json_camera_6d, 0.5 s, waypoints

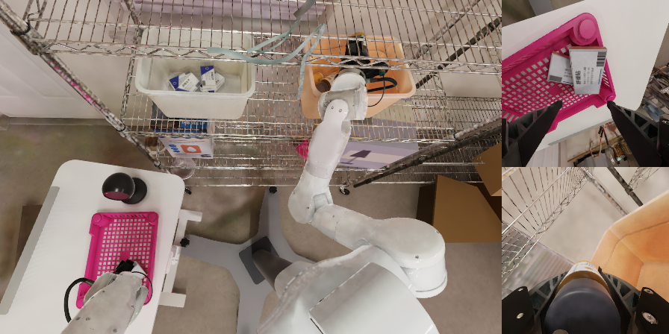R 315 -355 655, 38 -81 44, 43 58 70, 50. L -419 349 656, -55 31 77, -35 76 -55, 79. Camera 876, 8 -29 -95
{"right": {"position": [0.315, -0.355, 0.655], "rotation": [0.819, 0.079, -0.569, 0.428, 0.577, 0.696], "gripper": 0.050}, "left": {"position": [-0.419, 0.349, 0.656], "rotation": [0.761, 0.570, 0.310, -0.345, 0.760, -0.551], "gripper": 0.079}}

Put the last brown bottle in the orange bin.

{"right": {"position": [0.362, -0.339, 0.716], "rotation": [0.932, 0.304, -0.198, -0.124, 0.780, 0.613], "gripper": 0.009}, "left": {"position": [-0.418, 0.349, 0.657], "rotation": [0.762, 0.570, 0.307, -0.345, 0.759, -0.552], "gripper": 0.080}}
